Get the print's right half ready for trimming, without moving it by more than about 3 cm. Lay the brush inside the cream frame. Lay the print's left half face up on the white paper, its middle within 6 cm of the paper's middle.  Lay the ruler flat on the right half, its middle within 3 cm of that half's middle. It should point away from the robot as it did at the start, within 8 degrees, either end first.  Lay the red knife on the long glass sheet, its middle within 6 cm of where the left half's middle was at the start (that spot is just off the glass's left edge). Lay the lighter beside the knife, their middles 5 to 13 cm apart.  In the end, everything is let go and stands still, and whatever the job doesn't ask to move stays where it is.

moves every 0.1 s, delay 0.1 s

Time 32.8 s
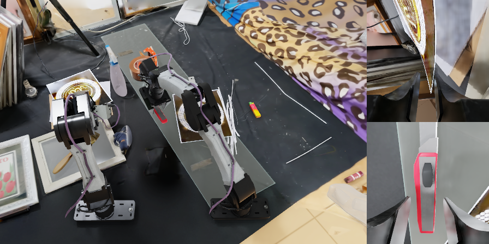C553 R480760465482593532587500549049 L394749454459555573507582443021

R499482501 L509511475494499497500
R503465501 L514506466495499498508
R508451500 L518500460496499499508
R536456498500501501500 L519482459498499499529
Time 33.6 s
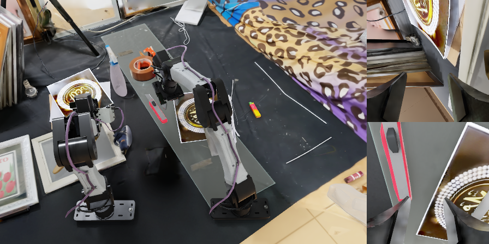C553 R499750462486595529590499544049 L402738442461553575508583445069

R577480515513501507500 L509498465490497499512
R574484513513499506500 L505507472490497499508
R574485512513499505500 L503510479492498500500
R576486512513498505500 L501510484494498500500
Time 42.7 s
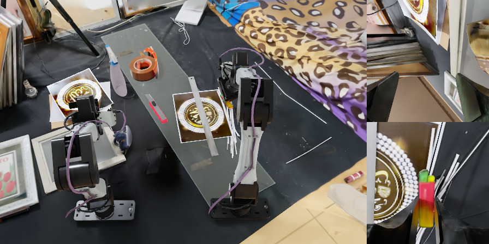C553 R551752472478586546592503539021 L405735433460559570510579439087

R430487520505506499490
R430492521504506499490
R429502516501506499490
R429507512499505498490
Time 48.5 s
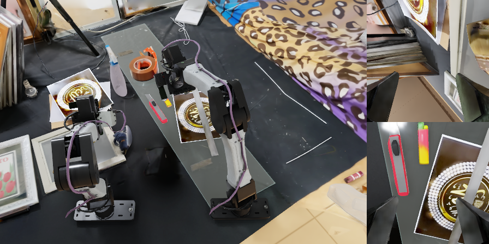C553 R499735463477584550591500541087 L405735433460559570510579439087

done
